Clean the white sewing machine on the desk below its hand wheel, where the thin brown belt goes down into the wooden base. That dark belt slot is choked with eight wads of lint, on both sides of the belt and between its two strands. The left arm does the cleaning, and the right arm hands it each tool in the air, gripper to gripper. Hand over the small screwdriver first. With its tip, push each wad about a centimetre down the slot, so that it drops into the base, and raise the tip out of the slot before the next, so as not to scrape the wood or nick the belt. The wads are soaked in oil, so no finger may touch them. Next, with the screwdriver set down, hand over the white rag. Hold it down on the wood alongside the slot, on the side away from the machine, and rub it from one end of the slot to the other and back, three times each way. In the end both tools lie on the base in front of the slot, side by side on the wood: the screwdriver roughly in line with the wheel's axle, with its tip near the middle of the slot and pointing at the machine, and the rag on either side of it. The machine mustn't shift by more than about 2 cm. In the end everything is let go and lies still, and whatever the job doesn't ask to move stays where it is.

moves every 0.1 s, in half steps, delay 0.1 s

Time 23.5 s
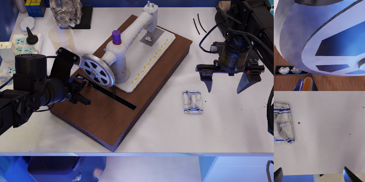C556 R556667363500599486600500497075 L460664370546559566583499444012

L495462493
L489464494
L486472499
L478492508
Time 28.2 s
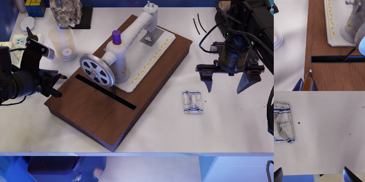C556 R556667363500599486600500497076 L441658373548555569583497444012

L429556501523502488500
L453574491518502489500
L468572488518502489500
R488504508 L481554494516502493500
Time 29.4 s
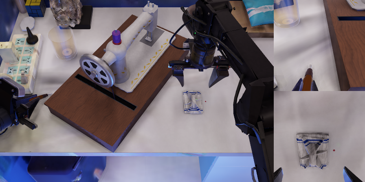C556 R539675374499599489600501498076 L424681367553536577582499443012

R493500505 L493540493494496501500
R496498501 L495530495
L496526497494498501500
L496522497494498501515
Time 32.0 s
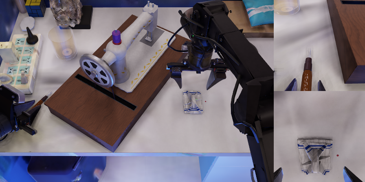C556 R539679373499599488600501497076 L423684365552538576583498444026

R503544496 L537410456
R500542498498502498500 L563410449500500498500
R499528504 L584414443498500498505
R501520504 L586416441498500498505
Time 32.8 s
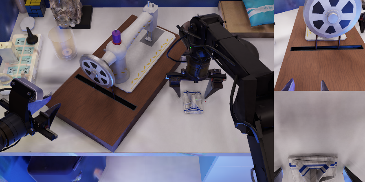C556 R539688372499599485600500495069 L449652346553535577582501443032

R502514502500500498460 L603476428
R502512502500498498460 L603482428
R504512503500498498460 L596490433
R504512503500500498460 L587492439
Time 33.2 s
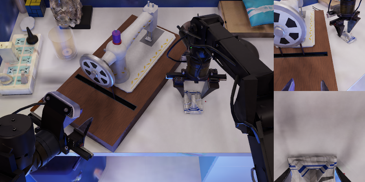C556 R539688373499599486600500495054 L471646332554536576582501442032

R502500502 L568496452
R502488502 L554498459
R495454495500502498490 L533498474
R488424486502506498490 L521498484
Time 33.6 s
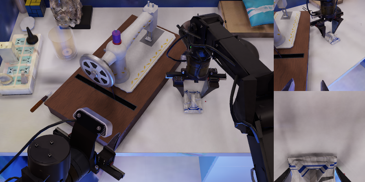C556 R539687373499599486600500494054 L485645323553536576582501442032

R462406462507516497490 L507498495
R441398446511526496490
R421402434513534494490
R416414429514538492490
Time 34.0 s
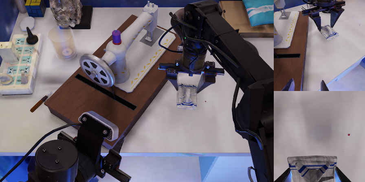C556 R530671366499600490599499484054 L486645322552536577582501443032

R414434425516542493490
R411446420516542493490
R416460429516540493490
R424472437515538495490
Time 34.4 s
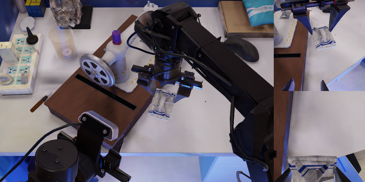C556 R512659351502600498593498463054 L486645322552537577583501444032

R444482449513532494490
R456484461513526496490
R474488477509518496490
R486490487507512497490
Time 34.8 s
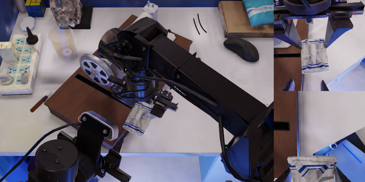C556 R500656341505600504585498448054 L486645322552537577583501444032

R496494497507508497490
R502498502505504497490
R504500503
R504498503
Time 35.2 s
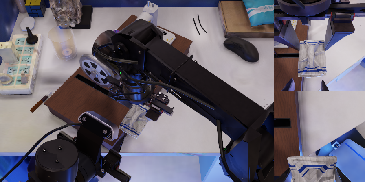C556 R499655340506600505583498444054 L486645322552537577583501444032

R503498505
R503498505
R503498505
R504500503
R504500503
R503500505
R503498505
R503498505
R503498505
R503498505
R503498505
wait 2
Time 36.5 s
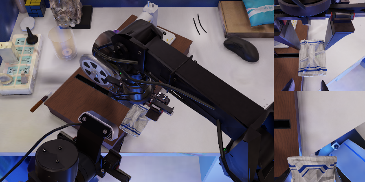C556 R499655340507600506583498444054 L486645322552537577583501444032

hold
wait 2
L507504507
L511508516
L522516535500498498500
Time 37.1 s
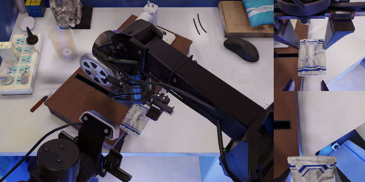C556 R499655340507600507583498444054 L487647323552538577583501444032

L532518549
L533516551501496496500
L532512547
L524506537
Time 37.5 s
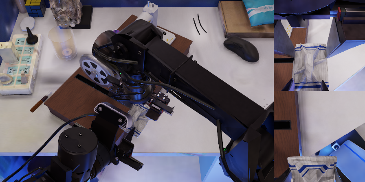C556 R499655340507600507583498444054 L492651330551539577583501445032

L517506530
L512502523
L511502518
L506498511500500498468
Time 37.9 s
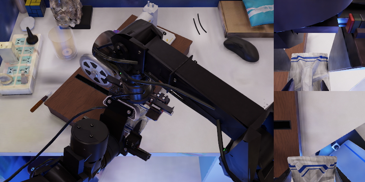C556 R499655340507600507583498444054 L496653335550538578584500446032

L503496507500500498468
L500496502500500498482
L498498502502500500487
L498498502502500500487
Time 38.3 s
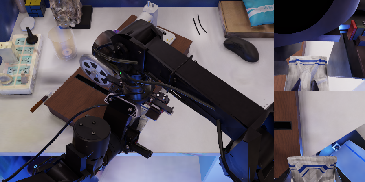C556 R499655340507600507583499444054 L496653336550538578584499446014

L498498502502500500487
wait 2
R500500498498500500526
R500500498498500500526
R500500498500500500522
R496502501
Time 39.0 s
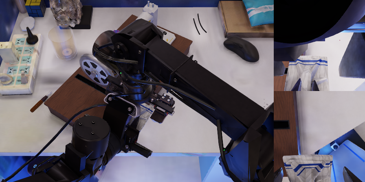C556 R500655340508600506583497444077 L496653337550538578584500446014

R495502503
R497500506
R497498506
R497488504503502505500
R498476502505502505500
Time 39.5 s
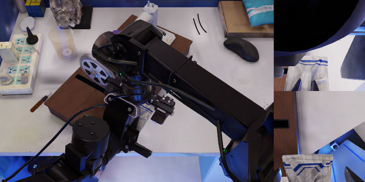C556 R500655339507600506583497444079 L496653337550538578584500446014

R514464492507498503500
R530460481508496501500
R563474467509492496500 L495508503496500501490
R587492459508488491500 L489518506493500503490
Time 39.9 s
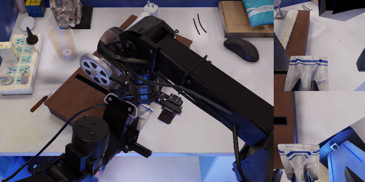C556 R504649336506599509584500446079 L496653337550538578584500446014

R593500458512488492500 L470542517486502510490
R590500464515488495500 L459562525479502514490
R572500473515490495500 L457570524476502518490
R555500478513490496500 L459568521476502518490
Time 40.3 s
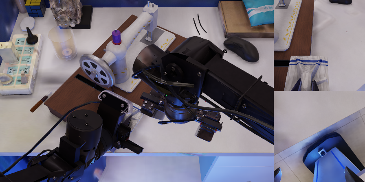C556 R524648325510598516589498454079 L488662341546549574585500447014

R536504491509494498500 L477554512484504511490
R523502498506496499500 L487546504491502506490
R509502506 L498534498495502503490
R503502507 L500526500
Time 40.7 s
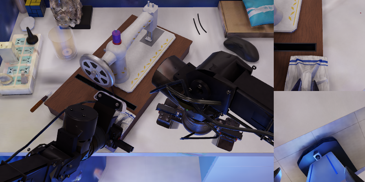C556 R529648322510598519591498458079 L485669342544556570584501446014

R499502508 L502514500
R499502508 L500508500
R499500508 L498510498
R499500508 L500510498
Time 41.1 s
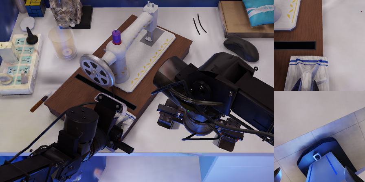C556 R529648322510598519591498459079 L485670343545555570584500446014

R499502508 L498510498
R500502510 L498510498
R500500510 L498510498
R499500508 L498510498
R499502508 L498510498
R499502508 L498508498
R499500508 L498508498
R499502508 L498508498
R499500508 L498508498
R499500508 L499508496
R500502508 L499508496
R500502508 L498508498
R499500508 L499506496
R499500508 L498506498
R499500508 L498508498
R499502508 L499508496
R500500508 L499508496
R500500508 L499506496
R499502508 L499506496
R499500508 L499508496
R499500508 L499508496
R499502508 L479508512
R500502508 L460508527
R500500510 L438508539
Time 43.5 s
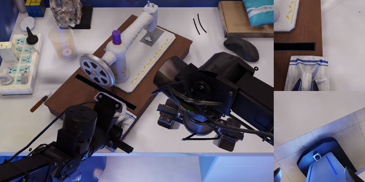C556 R529648322510598519591498459079 L484670344547555569583500445014

R498500510 L429508542
R499500508 L429508540
R499500508 L450510527
R499500508 L450514527
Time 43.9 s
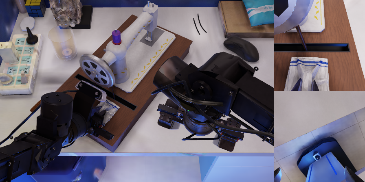C556 R529648322510598519591498459079 L473671352546555570584499445014

R499502508 L441514534
R499502508 L425514541
R499500508 L442518528495498505490
R499500506 L444520526495498505490
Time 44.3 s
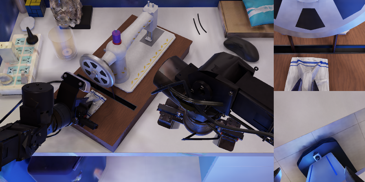C556 R529648322510598519591499459079 L463670359548553570583499444014

R499502506 L437522531495498505490
R499502506 L422526538493496505490
R499500506 L438528525493494505490
R499500506 L441526523491494504490
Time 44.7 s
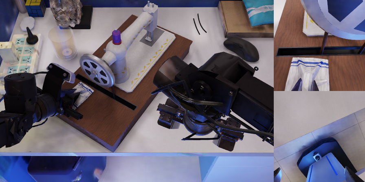C556 R529648322510598519591499459079 L454670367549552570582499443014

R499502506 L433526530491494506490
R499502506 L427522529491494506490
R499502506 L458526506491494506490
R499500506 L490530488491494504490
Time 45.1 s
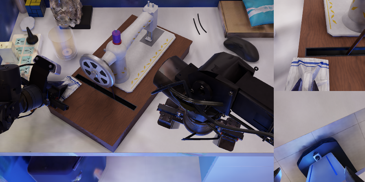C556 R529648322510598519591499459079 L445670373549552570582499443013

R499500506 L522530470491494504490
R499502504 L543528453489494504490
R499502504 L568530440486500501490
R499500504 L554528451486502499490
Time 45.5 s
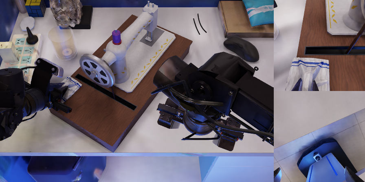C556 R529648322510597520591499458079 L448670370545551573584503446013

R499502504 L552530453486502499490
R499502504 L555532445488500500490
R499502504 L573532434486502499490
R499502504 L559530446486504499490
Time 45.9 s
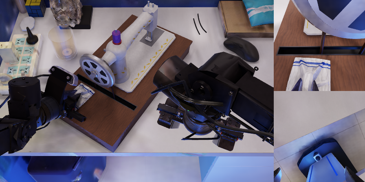C556 R529648322510597520591499458079 L459670363544551574584504447013

R499502504 L557532448486502499490
R499502504 L560532440486502499490
R499502504 L576532431484504499490
L570530432482504499490
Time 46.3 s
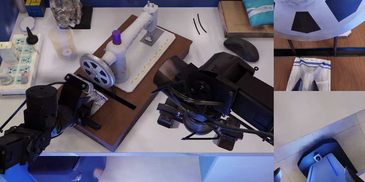C556 R529648323510597520591499458079 L466670359543551575585505448013

L583530424482506499490
L562532438486502499490
L574532429484502499490
L555534443486504499490
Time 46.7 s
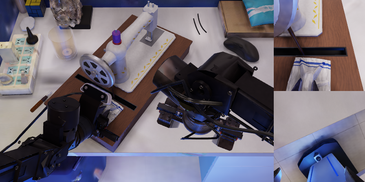C556 R529648323510597520591499458079 L478670351544551574585504447014

L544530447486502501490
L549528444486502501490
L521528463486506501490
L479532492486506501490
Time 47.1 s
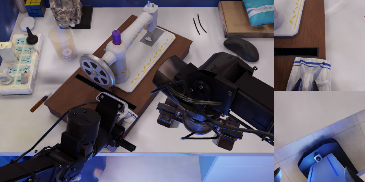C556 R529648323510597520591499458079 L487670345544551574585503447014

L446532516487504504490
L423532530489496506490
L416532537490494508490
L435536522488496508490
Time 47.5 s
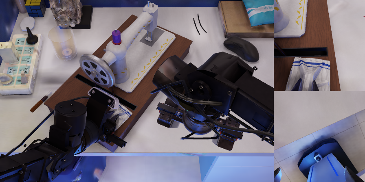C556 R529648323510597520591499458079 L481670349549551571582499443014

L437534523488496508490
L428538527488494508490
L414540535488492508490
L431536522488492510490
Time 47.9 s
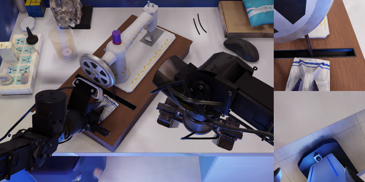C556 R529648323510597520591499458079 L471670356550550570582499442014

L431534520488494510490
L424538526488494510490
L412538534488492508490
L429538521486492508490
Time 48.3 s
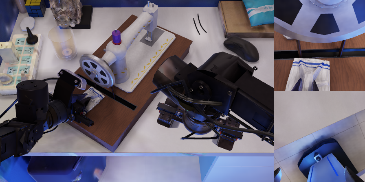C556 R529648323510597520591499458079 L461670363551550570581499442014

L433536520486492508490
L426540527486492508490
L412536534486490508490
L434540518486490508490
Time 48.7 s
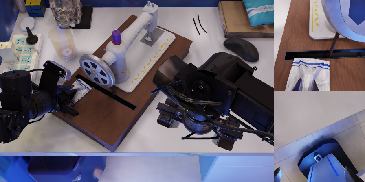C556 R529648323510597520591499458079 L451670370551549570581499442013

L453540503486490508490
L465538500486492508490
L491538482486492508490
L520538461486490508490
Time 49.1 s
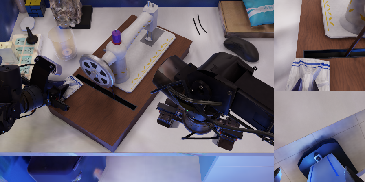C556 R529648323510597520591499458079 L447670373551549570581500441013

L529540453484490507490
L551538443481498503490
L567536435482502501490
L578534429482504499490
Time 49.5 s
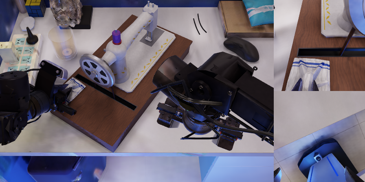C556 R529648323510597520591499458079 L451670369544550574585504447013

L560532442484502499490
L555534445484502499490
L562536440484502499490
L576534431484504499490
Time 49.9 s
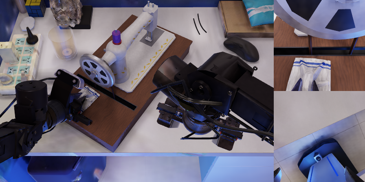C556 R529648323510597520591499458079 L462670361544551574584504446013

L572532432482504499490
L583530426482504499490
L562532438484502499490
L565534435486502499490
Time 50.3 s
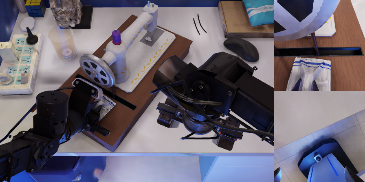C556 R529648323510597520591499458079 L472670355544551574584504447014

L555534443486504501490
L553528443486504501490
L558524438486502501490
L558526438486504501490
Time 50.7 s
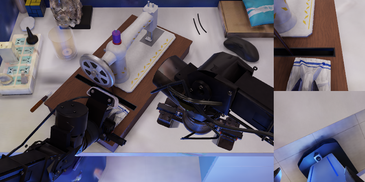C556 R529648323510597520591499458079 L482670348544551574585504447014

L525526462486504501490
L495524485487502502490
L464524506487502502490
L443524520487502504490
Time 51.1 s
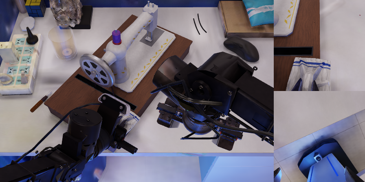C556 R529648323510597520591499458079 L487670344547552572583502445013

L422526534491498506490
L443528520491496506490
L446526518493496505490
L436528527491496506490
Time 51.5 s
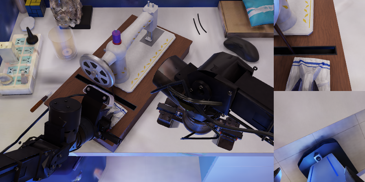C556 R529648323510597520591499458079 L479670350549552570582500443013

L417528539491494506490
L434528526491494506490
L439524521491496506490
L432522526491496506490
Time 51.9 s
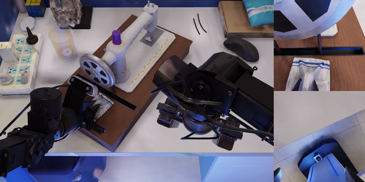C556 R529648323510597520591499458079 L469670357549551570582499443013

L418520535491494506490
L436524525491494506490
L443528524491496506490
L436530529491498504490
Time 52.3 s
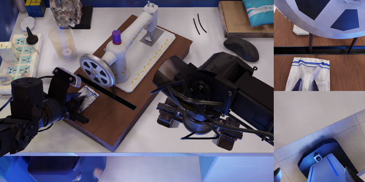C556 R529648323510597520591499458079 L458670363549552570583499444013

L420534536491494504490
L435534522491494506490
L441536520488494508490
L437536521488492508490
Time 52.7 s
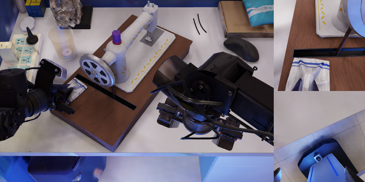C556 R529648323510597520591499458079 L450670370551550570581499442013

L465534500489490506490
L505534472489490506490
L536532452486492508490
L558532440483496503490
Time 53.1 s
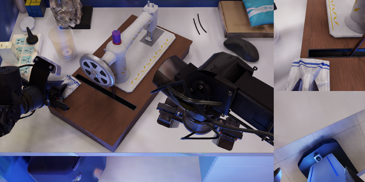C556 R529648323510597520591499458079 L446670372546550573584503446013

L576532433484502499490
L559534446486502499490
L567530435484502499490
L583530426484502501490
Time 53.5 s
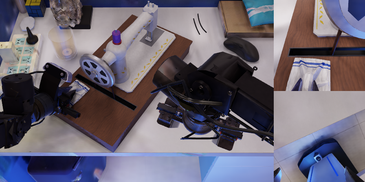C556 R529648323510597520591499458079 L454670366545551574584504446013

L578530431484502499490
L553532447486500499490
L555532447486502499490
L560532442486502499490
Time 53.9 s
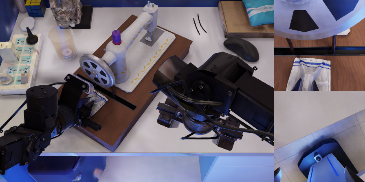C556 R529648323510597520591499458079 L466670358544551574585504447013

L574532432486504499490
L570532432484504499490
L583528424482506499490
L563530436484502499490
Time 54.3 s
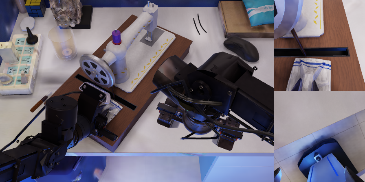C556 R529648323510597520591499458079 L477670352545551574584504446014

L565528435486502501490
L548528448486504501490
L528528460487504502490
L514528470487502502490
